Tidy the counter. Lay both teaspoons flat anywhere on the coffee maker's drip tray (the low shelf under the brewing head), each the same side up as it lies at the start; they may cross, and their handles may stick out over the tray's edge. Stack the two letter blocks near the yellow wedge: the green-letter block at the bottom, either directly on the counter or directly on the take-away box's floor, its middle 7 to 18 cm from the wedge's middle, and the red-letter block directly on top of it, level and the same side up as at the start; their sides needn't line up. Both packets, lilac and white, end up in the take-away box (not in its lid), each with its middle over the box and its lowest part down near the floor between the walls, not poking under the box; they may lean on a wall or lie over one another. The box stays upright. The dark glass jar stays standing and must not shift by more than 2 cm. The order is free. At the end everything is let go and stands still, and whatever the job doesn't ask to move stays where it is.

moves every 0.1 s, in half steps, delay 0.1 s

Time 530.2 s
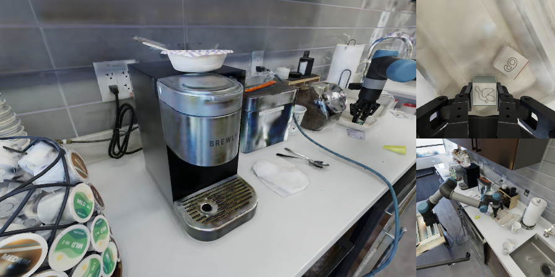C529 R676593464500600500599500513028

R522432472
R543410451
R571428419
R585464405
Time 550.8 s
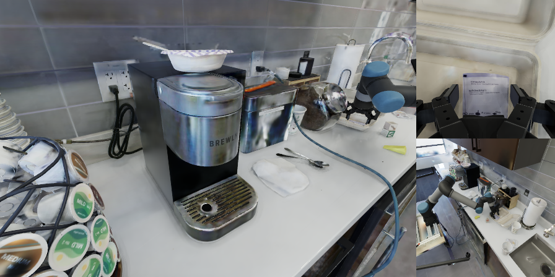C529 R679594470533587538575500434070

hold
hold
R502480496
R502462492
R530428472502498498500
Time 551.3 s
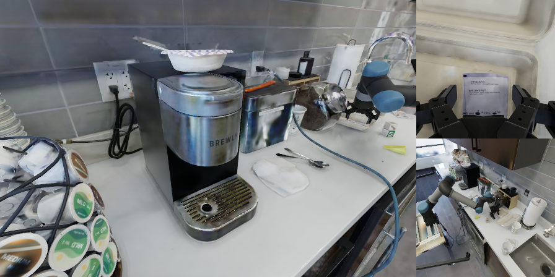C529 R679593470533587538575500434073

R559410455
R587392439
R593390437502500498500
R609396443504498498500
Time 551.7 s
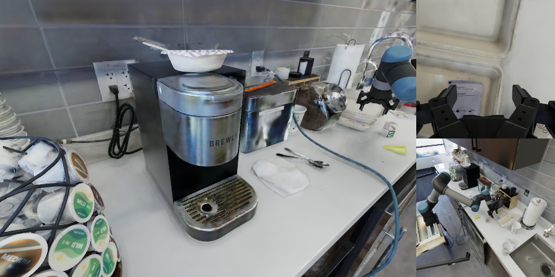C529 R689578463533586539576500435073

R619404453
R634440490504498498500
R642468520
R637514558504498496500
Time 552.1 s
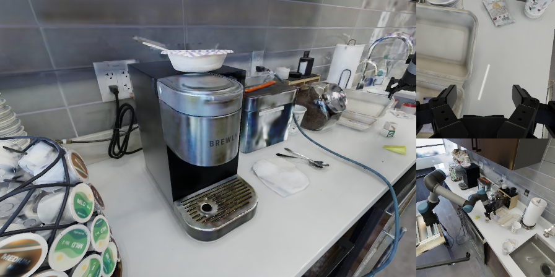C529 R710564457534585541577500436073

R627536576
R615558589
R613558589502498500500
R597554577
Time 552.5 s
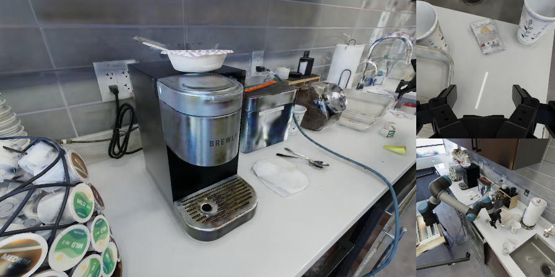C529 R732569471535584543577500437073

R583548565
R557534545500500498500
R542524530
R520512510
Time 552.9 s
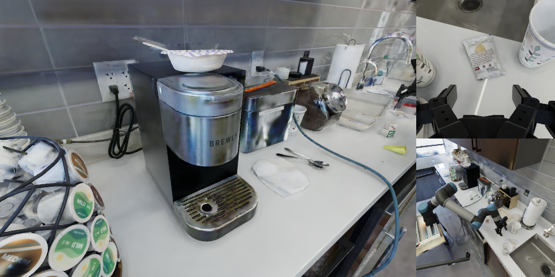C529 R745577482535583544578500437073

R512506502
R506504498
R506502498
R506502498
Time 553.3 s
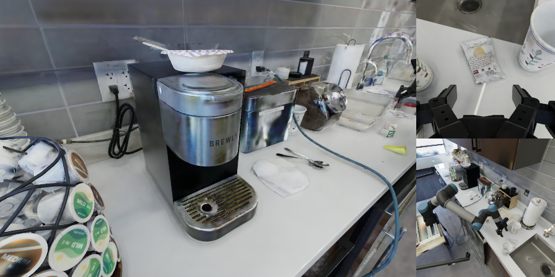C529 R747578483535583544578500437073

R502502498
hold
hold
hold
R510506516500500500513
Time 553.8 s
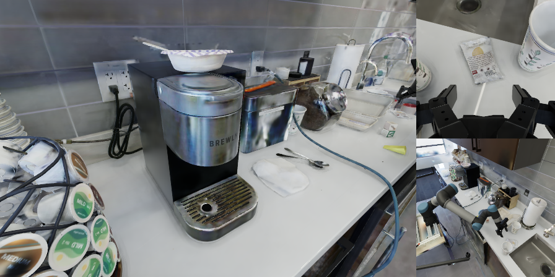C529 R747578483535583544578500437073

R522510534500498500513
R537538558500498500512
R545560571
R541572560
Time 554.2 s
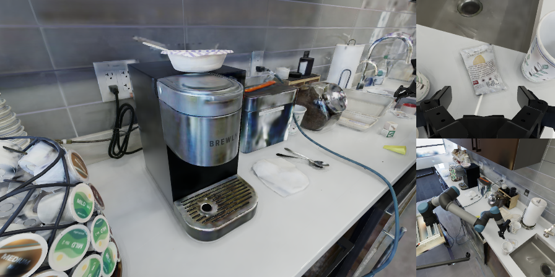C529 R750580488535583544578500438085

R531566542
R522554524
R518544520
R514532516
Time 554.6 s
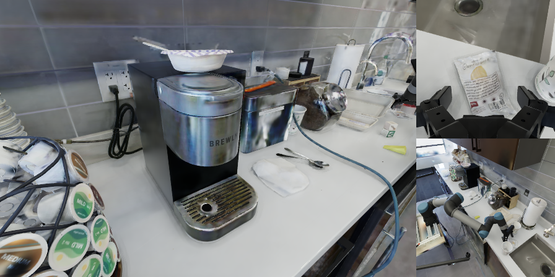C529 R757592498535583544578500438085

R510528514
R506518508
R502510502
hold
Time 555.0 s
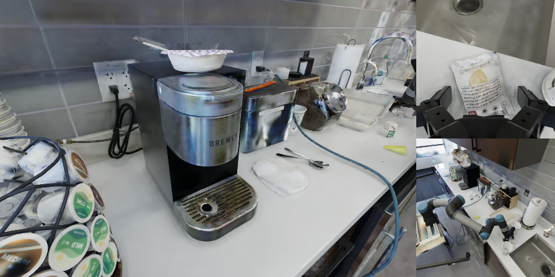C529 R758596500535583544578500438085

hold
hold
hold
R500498500500498500466
R500498500500498500466
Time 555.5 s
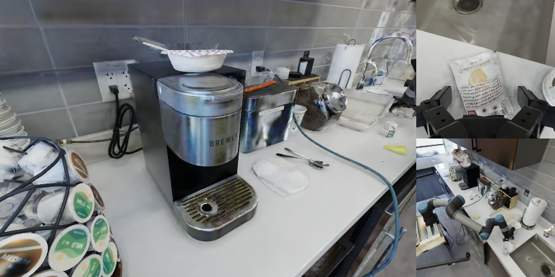C529 R758596500535583544578500438084

R500498500500500500467
R500496500500500500483
R500498500500500500485
R500498502500500500485
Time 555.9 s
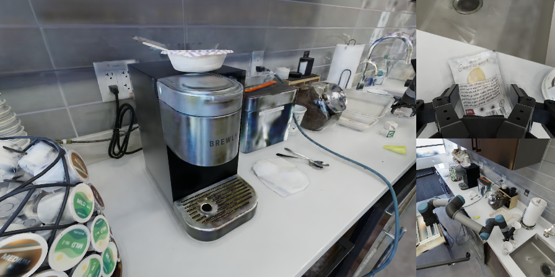C529 R759596499535583544579500438066

R500498502500500500485
hold
hold
hold
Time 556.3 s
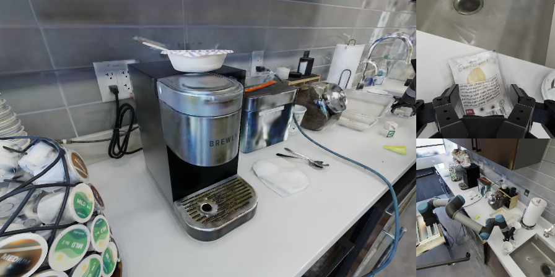C529 R759596500535583544579500438066

hold
R494486492
R488470486
R476424478
R470386478
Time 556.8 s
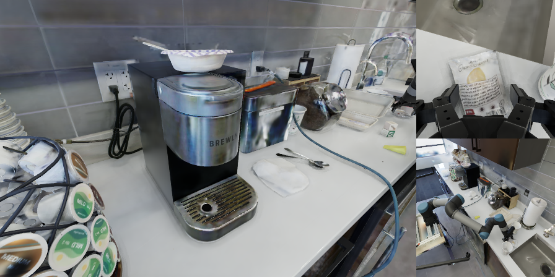C529 R758593498534583544579500438066

R456358471
R448356469
R418388463502474500490
R396418459502446500490
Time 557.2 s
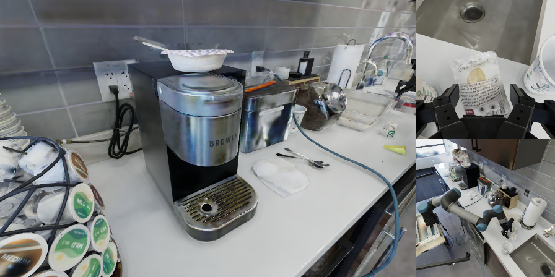C529 R750571493534583544579500439066

R369464454502420500490
R359482452504414500490
R353500450504412500490
R351500450504412500490
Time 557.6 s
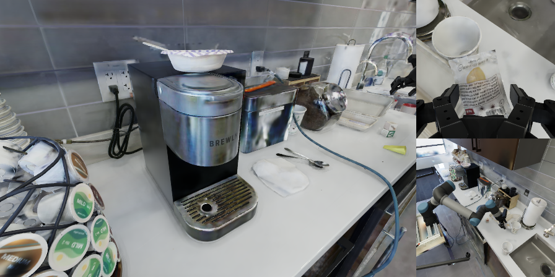C529 R727566485510583555598501481066

R353504454502424500490
R351510456502434500490
R350518462500462498490
R350524466500484498490
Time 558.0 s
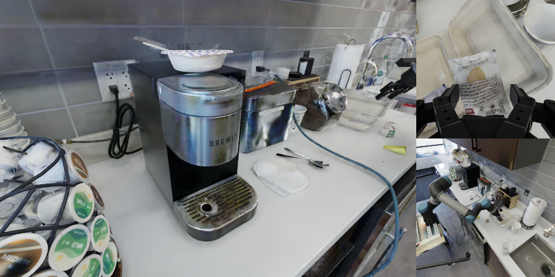C529 R701569476484582554596501526066

R360546486500496498490
R370564504500490498490
R402582531500482498490
R424588541500478500490
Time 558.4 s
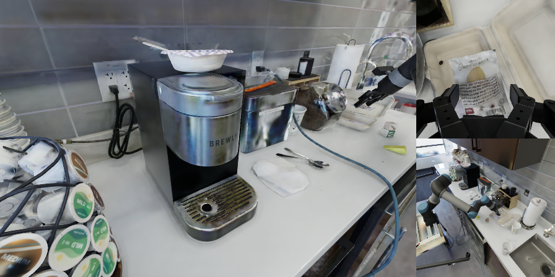C529 R677578475481583553594500533066

R456578541500480500490
R464564532500484500490
R482544518500492500490
R488534508
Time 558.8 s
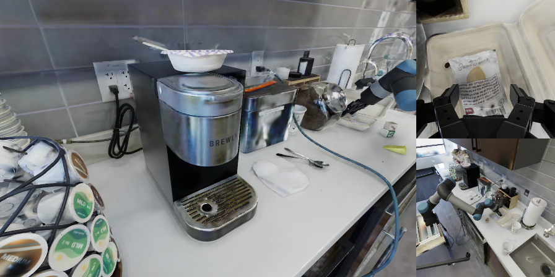C529 R669591481476583550590500543066

R496516502
R496508500
R496504500
R496504500
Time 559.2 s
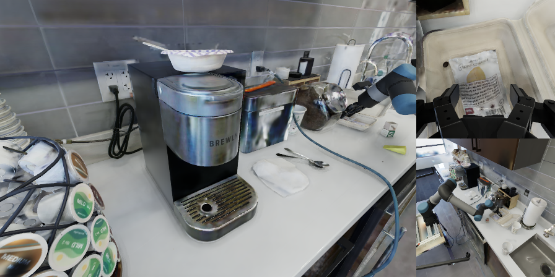C529 R668594482475583550590500544066

R496502500
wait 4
R500500500500500500514
R500500500500500500511
R500500500500500500511
hold
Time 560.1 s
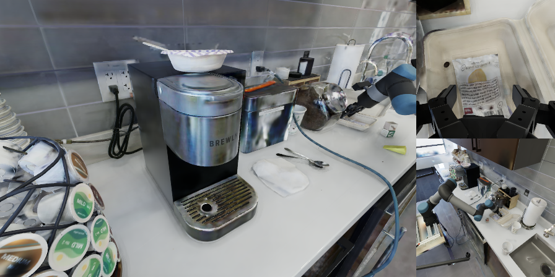C529 R668594482475583550590500544075

hold
hold
R502482496498498498500
R504464494496496496500
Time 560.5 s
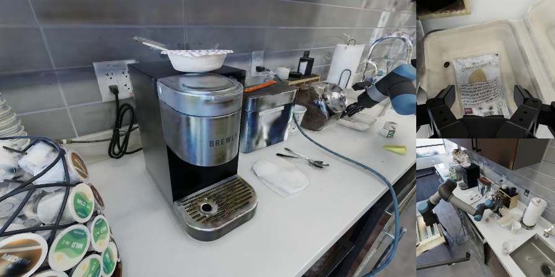C529 R668594481475583550590500544077

R508414484494494492500
R512378478492490490500
R506350460488488488500
R499348450486486488500
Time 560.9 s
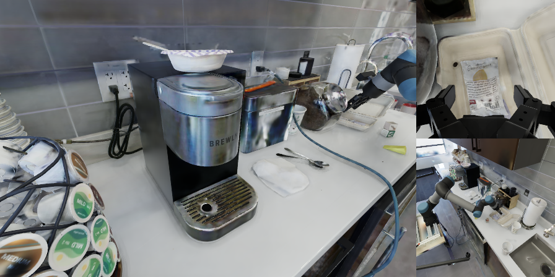C529 R669580478477586545588499548077

R477374416486486486500
R457402393488486486500
R436436371488486486500
R432446369488488488500
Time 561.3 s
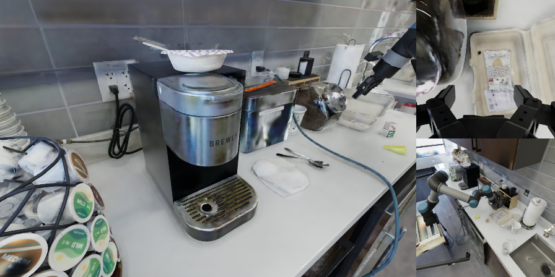C529 R664561463480592535583497556077

R428456365488488488500
R430456363488488488500
R424464365488486488500
R420470367486486488500
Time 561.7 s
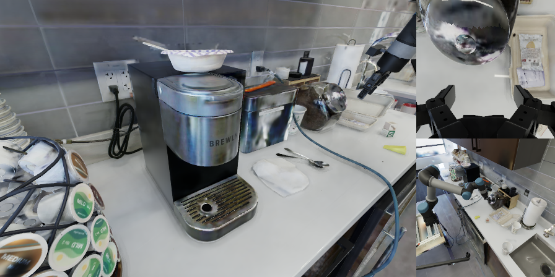C529 R651554439485595526578496562077

R410484373486486488500
R405494377486486486500
R395512387486486486500
R389524395484486486500
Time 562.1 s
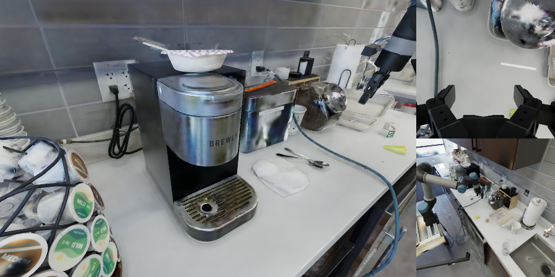C529 R635553417490598516572496569077

R383542413484486486500
R381552423484486486500
R379568439486486488500
R379578447486486488500
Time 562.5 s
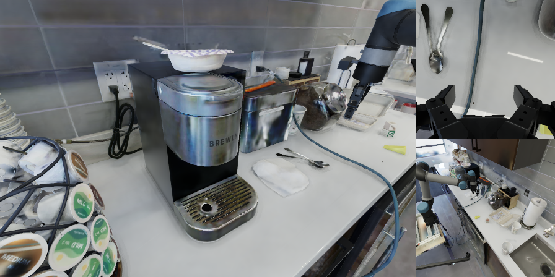C529 R614561402498600506565497576077

R381584457486486488500
R382582463488488488500
R398572469488490490500
R412562473490492492500
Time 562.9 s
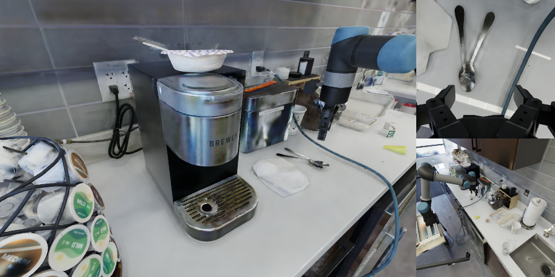C529 R592576394505600498559499581077

R442540483494494494500
R460526488496496496500
R486510496
R494504498
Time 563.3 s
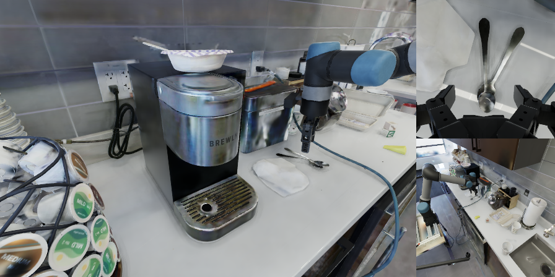C529 R581583391508599494556500583077

hold
hold
hold
R490508510502500502460
R480520520504498504460
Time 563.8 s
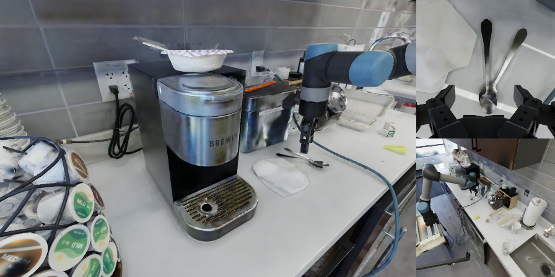C529 R581584391508599494556501583076

R472534526506498506460
R472542526506498508467
R478542518504500506483
R486542510500500502492
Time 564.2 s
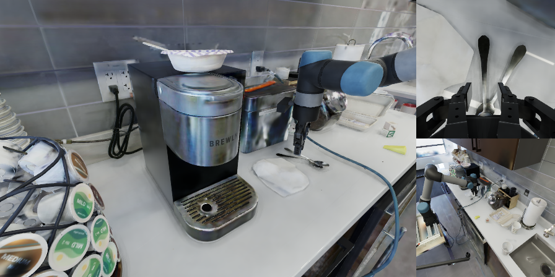C529 R577589395505600497555500584031

R496534502
R498528500
R500514500
R500508498
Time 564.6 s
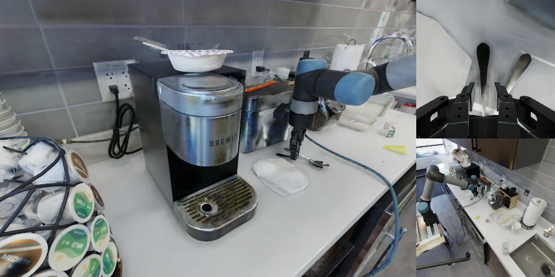C529 R575595396505600497555500584026

hold
hold
hold
R500502500500500500474
R500502500500500500474
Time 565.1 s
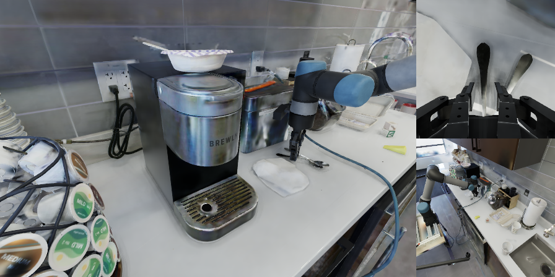C529 R575595396505600497555500584026

R500502500500500500475
R500502500500500500490
R500502500500500500490
R500502500500500500490
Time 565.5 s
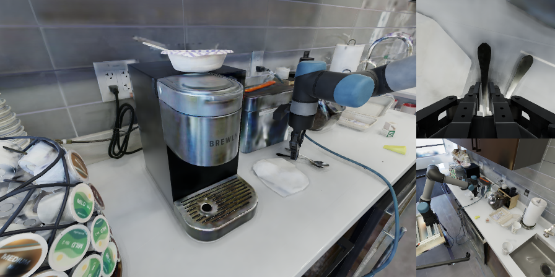C529 R575595396504600497555500584011

hold
hold
hold
R500482498500506500490
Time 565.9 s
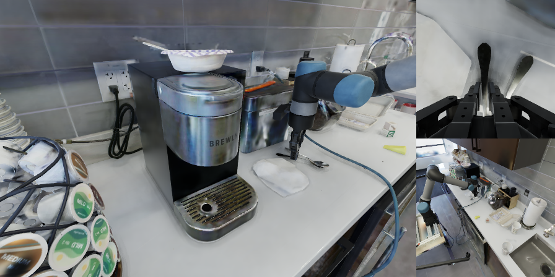C529 R575596396504600497555500584011

R498466496500512500490
R484448484500536502490
R470442472500554504490
R453450453500576504490
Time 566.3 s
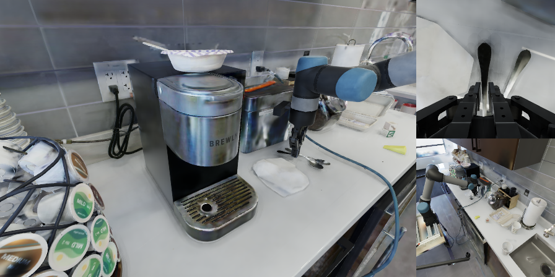C529 R574591394504600496565501576011

R443462443498584504490
R435472437498590504490
R435474435498592504490
R435476433500592504490
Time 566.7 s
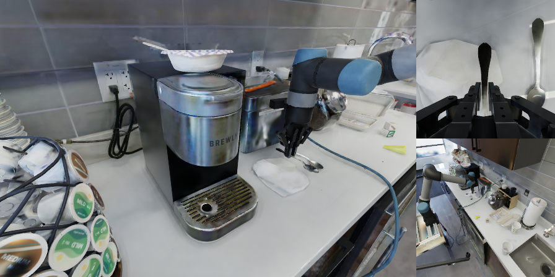C529 R565586384499600493594503533011

R435476433500592504490
R435476433500590504490
R435476433498590504490
R435476433500590504490
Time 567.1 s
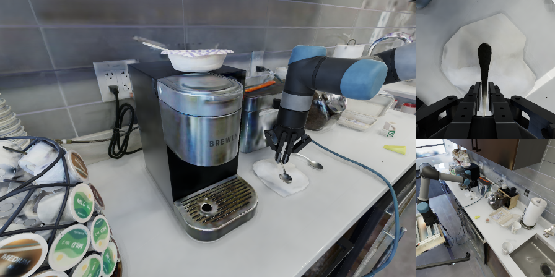C529 R553584372494600494597504476011

R435476433500592506490
R435476433500592506490
R435478433498592506490
R435476433498588504490
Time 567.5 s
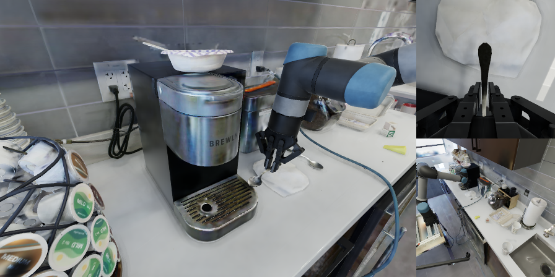C529 R542581359489599498568506427011

R437478435498588504490
R447478445500576504490
R453478455500566504490
R468480470502542502490
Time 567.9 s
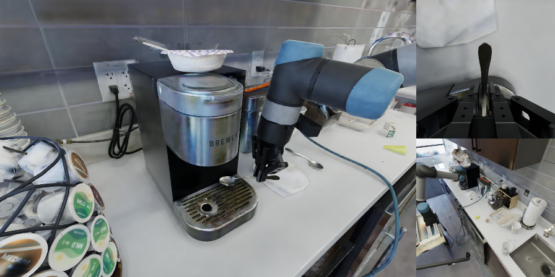C529 R531580348488599502522505403011

R476482480502530502490
R490488494502512502490
R494490500502506502490
R496490504
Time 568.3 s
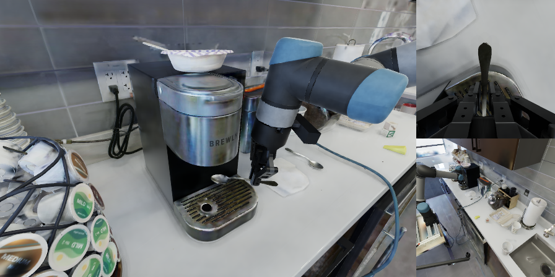C529 R528578344488599504505505400011

R498490502
R498492502
R498492502
R498494502
R500494500
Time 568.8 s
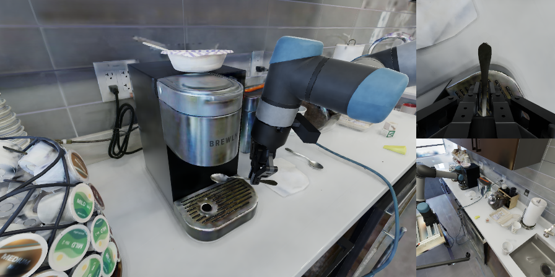C529 R528578345488599505505506400011

hold
hold
hold
hold
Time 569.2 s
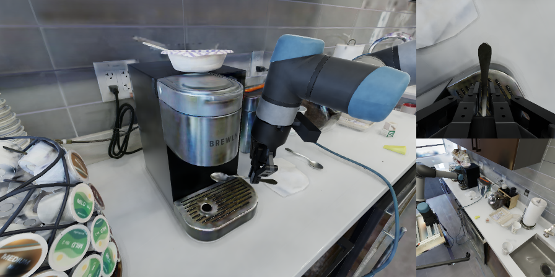C529 R528577345488599505505506400011

R490510500500500496490
R478518498500500494490
R472532498500500492490
R476538498500500492490
R486536500498500494490
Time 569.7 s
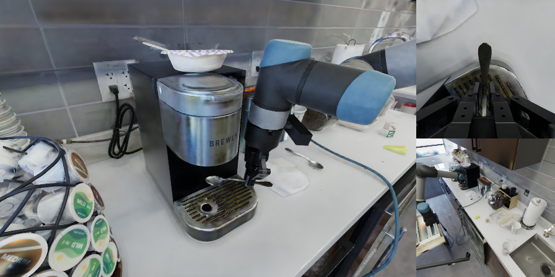C529 R525579344490599506505506400011

R494530500
R500518500
R500512500
R500508500
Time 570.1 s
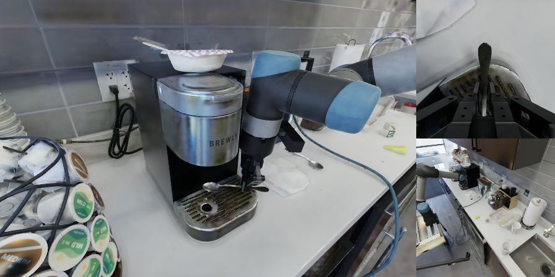C529 R523584344493600505506506400011

R500508500
R500506500
hold
hold
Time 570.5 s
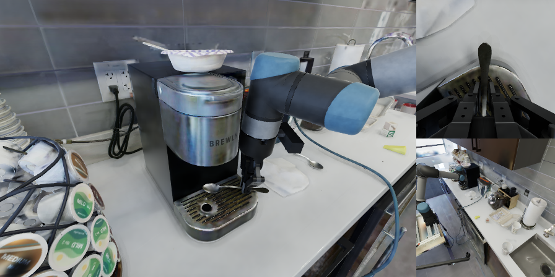C529 R523585344493600505506505400011

R500500500500500500514
R500498500500500500514
R500498500500500500514
R500498500500500500505
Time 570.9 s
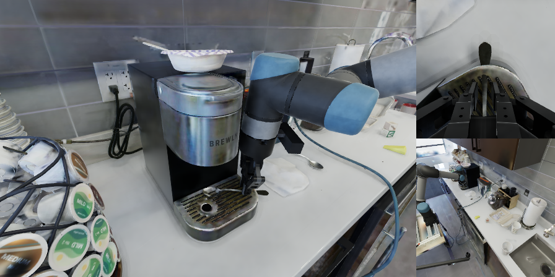C529 R523585344493600505506505400022

hold
hold
R510484504500490500500
R518470506500480500500
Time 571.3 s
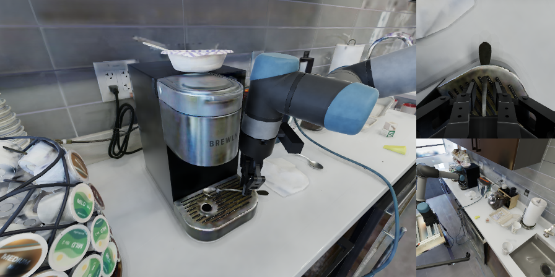C529 R523585344493600505506505400025

R552472525500454500500
R578484537498436500500
R607498555498416498500
R615502559498410498500
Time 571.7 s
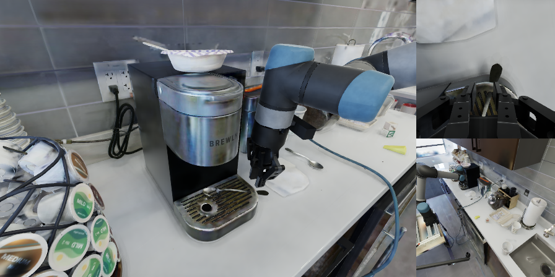C529 R532581349492600502535504406025

R619506567498406498500
R617508569496406498500
R609508579496408498500
R607508583496408498500
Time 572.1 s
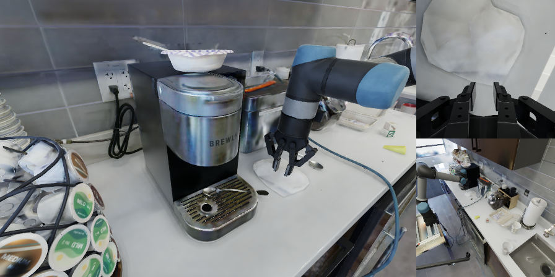C529 R553583361494600496581502441025

R597508591496408500500
R593510597496406498500
R585510605498408498500
R581510609498408498500
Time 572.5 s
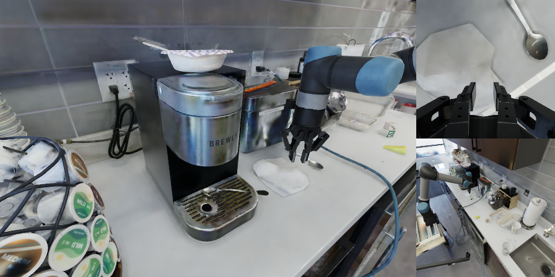C529 R570584377499600491600501496025

R569510597498420500500
R559510585496432498500
R541508556498456498500
R528506540498470498500
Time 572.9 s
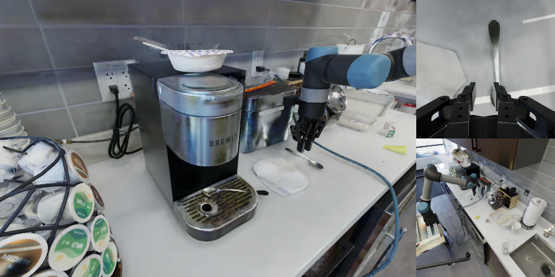C529 R581586394504599491591501543025

R514504516500488500500
R508502508
R504502502
hold
